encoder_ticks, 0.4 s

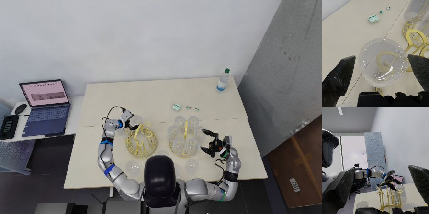R joints -2 -51 -42 -13 91 33 69, 201 -200 333, 25 82 51, 97 -24 -9, 82. L joints -85 60 -78 44 -69 10 -59, 420 138 166, 43 -74 -52, -87 -49 -3, 81. Camera -129 -6 1128, 55 -1 -83, -6 -100 -3
2029,1468,1572,1900,3081,2421,2838,82,1078,2728,1156,2549,1267,2159,1378,81

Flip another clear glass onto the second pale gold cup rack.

2029,1468,1572,1900,3081,2421,2838,82,1046,2839,1159,2501,1265,2178,1309,82
